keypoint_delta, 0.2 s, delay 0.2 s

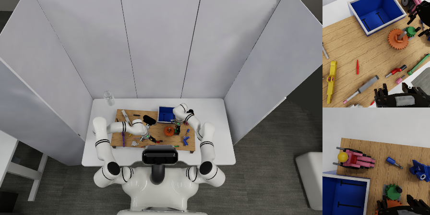R 147 1362 563, 1 100 -1, 9 -1 -100, 53. L -47 1323 468, 22 97 10, 83 -13 -54, 42. Camera 1510, 2 87 48, 100 -2 0

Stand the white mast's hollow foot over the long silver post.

R500498501500500495499500504 L471508520488502538493496512
